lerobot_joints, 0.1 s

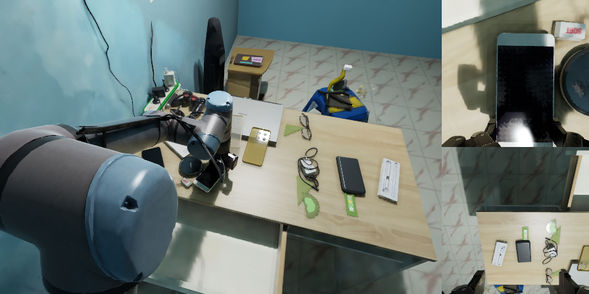R joints -73 -53 -113 -77 81 16, 370 -382 425, 50 -1 -87, 2 100 0, 88. L joints -94 -125 -92 -54 90 18, 645 131 19, 0 0 -100, 36 93 0, 68. Camera 151 7 762, 61 15 -78, 24 -97 1
{"right_j1.pos": -73.2, "right_j2.pos": -52.6, "right_j3.pos": -112.6, "right_j4.pos": -76.7, "right_j5.pos": 81.2, "right_j6.pos": 16.4, "right_grip.pos": 100, "left_j1.pos": -94.0, "left_j2.pos": -125.2, "left_j3.pos": -91.6, "left_j4.pos": -54.1, "left_j5.pos": 90.3, "left_j6.pos": 17.8, "left_grip.pos": 78}

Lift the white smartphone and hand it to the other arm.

{"right_j1.pos": -73.2, "right_j2.pos": -52.6, "right_j3.pos": -112.6, "right_j4.pos": -76.7, "right_j5.pos": 81.2, "right_j6.pos": 16.4, "right_grip.pos": 100, "left_j1.pos": -93.8, "left_j2.pos": -119.4, "left_j3.pos": -90.7, "left_j4.pos": -61.3, "left_j5.pos": 90.2, "left_j6.pos": 11.7, "left_grip.pos": 59}
